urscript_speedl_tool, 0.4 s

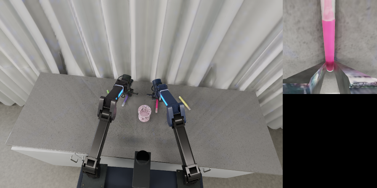R 148 1111 639, 3 96 27, -99 0 14, 14. L -77 1110 684, 12 94 32, -94 1 34, 14. Camera 1125, 2 85 52, 100 -2 0

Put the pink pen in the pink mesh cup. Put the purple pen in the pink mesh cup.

speedl(in_tool([-0.028, 0.013, -0.108, -0.10, -0.14, -0.07]), a=5) # right
rq_move(255) # right
speedl(in_tool([-0.006, -0.002, -0.017, 0.00, 0.00, 0.00]), a=5) # left
rq_move(255) # left
